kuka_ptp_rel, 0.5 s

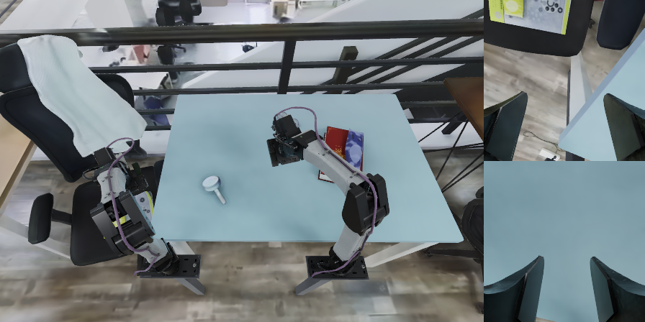R joints 29 100 87 -47 6 13, 360 -106 147, 47 15 -87, 26 -96 -3, 52. L joints 34 86 58 -38 1 5, 258 477 80, 34 21 -91, 49 -87 -2, 87. Camera -181 30 974, 55 1 -84, 1 -100 -1

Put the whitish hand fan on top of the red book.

R: PTP_REL {A1 6.91, A2 2.91, A3 2.84, A4 -0.32, A5 1.49, A6 2.75}
R: GRIP(52.0)
L: PTP_REL {A1 7.34, A2 9.30, A3 2.76, A4 5.51, A5 4.32, A6 8.02}
L: GRIP(87.0)
